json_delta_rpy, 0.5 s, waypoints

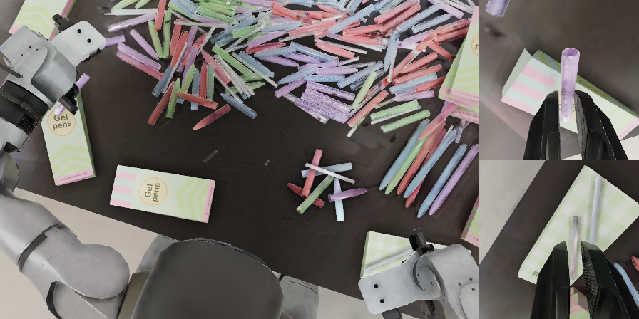R 144 -242 75, -3 1 -100, 77 63 -1, 9. L 249 320 66, 1 -1 -100, -41 -91 1, 10. Camera 92 -3 951, 15 5 -99, 32 -95 0

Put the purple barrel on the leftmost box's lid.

{"right": {"position": {"x": 0.1, "y": -0.1, "z": 0.0}, "grip": 0.10}, "left": {"position": {"x": -4.2, "y": 14.2, "z": -3.2}, "rotation": {"roll": 1.1, "pitch": 2.0, "yaw": 5.3}, "grip": 0.00}}
